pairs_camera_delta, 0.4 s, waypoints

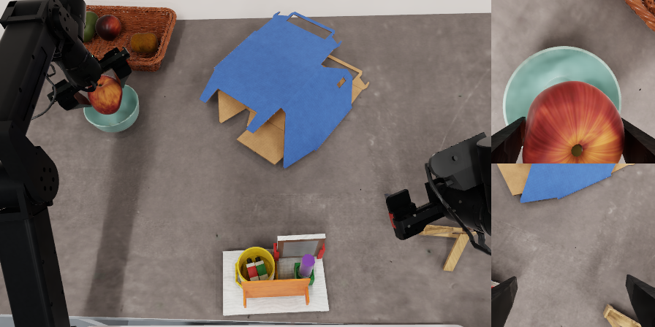R 251 37 562, -21 -12 97, 92 -36 15, 86. L -295 -147 803, 4 25 97, 83 -54 11, 71. Camera 710, -5 -50 -87

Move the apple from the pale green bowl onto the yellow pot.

R: position x=+0 y=+0 z=+0 grip=+1 | L: position x=+93 y=+65 z=-108 rotation rx=-0.1 ry=+4.5 rz=+8.0 grip=-17
